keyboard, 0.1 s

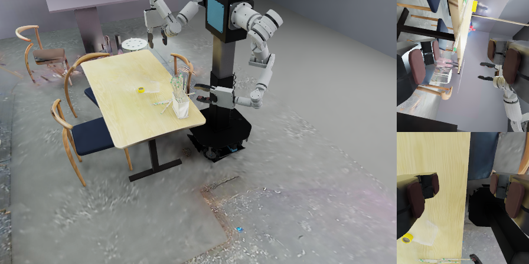R -323 1017 2156, 1 100 0, 89 -1 46, 101. L -8 1163 1701, -88 11 45, -16 -98 -7, 101. Camera 1186, 0 67 74, 100 0 0

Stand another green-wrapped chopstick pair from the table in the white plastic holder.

L> a9 k2 q8 j1 x1
